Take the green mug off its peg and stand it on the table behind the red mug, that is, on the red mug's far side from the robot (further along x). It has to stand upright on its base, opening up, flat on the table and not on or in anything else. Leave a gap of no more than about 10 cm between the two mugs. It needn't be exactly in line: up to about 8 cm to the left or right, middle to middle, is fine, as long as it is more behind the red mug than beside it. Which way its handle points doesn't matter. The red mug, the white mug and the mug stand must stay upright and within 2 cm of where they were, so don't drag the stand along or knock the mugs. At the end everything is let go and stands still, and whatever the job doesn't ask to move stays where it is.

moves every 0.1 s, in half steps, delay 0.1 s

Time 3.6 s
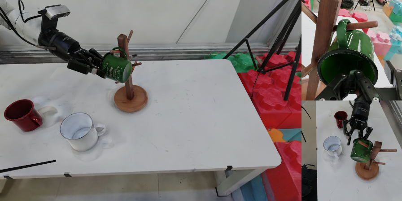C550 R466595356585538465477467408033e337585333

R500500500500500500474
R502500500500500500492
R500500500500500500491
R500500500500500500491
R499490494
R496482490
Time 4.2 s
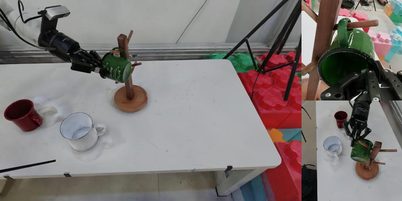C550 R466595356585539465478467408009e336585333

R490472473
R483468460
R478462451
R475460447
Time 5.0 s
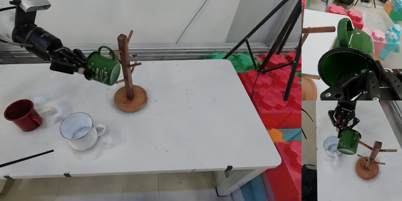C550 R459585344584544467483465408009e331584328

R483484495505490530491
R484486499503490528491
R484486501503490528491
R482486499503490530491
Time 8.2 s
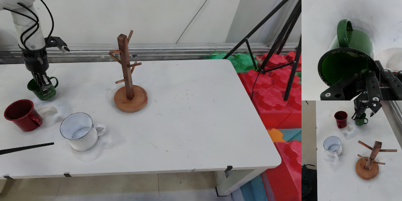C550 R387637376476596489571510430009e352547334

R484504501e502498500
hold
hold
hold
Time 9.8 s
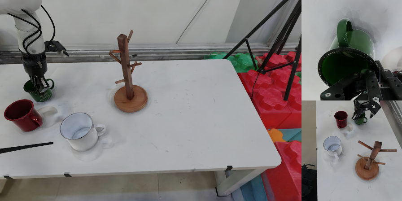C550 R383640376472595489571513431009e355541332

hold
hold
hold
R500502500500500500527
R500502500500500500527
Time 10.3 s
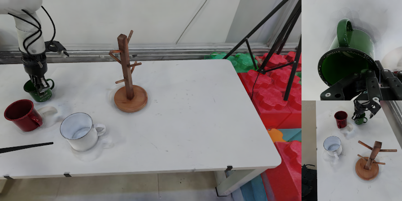C550 R383640376472595489571513431012e355540331

R500502500500500500520
hold
hold
hold
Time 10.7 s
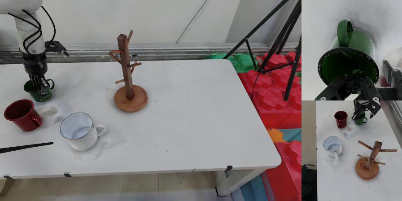C550 R383640376472595489571513431034e356540331

hold
R502472500
R502444502
R507414505
R509402505e537438476
R507440503e527454481
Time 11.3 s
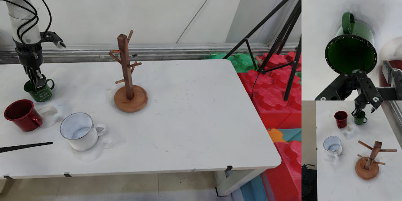C550 R384628376472595488571512431034e358535329

R500480502
hold
hold
hold
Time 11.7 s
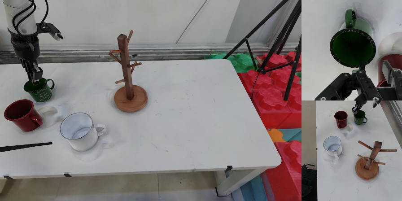C550 R384623377472595489571513431034e361530327

hold
hold
hold
hold
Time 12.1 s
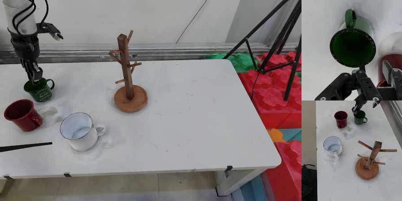C550 R384623377472595489571513431034e361530327

hold
hold
hold
hold
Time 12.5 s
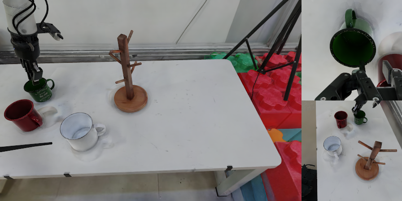C550 R384623377472595489571513431034e361530327

hold
hold
hold
hold
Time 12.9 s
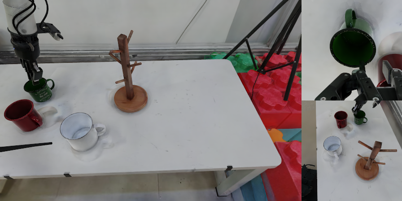C550 R384623377472595489571513431034e361530327

done
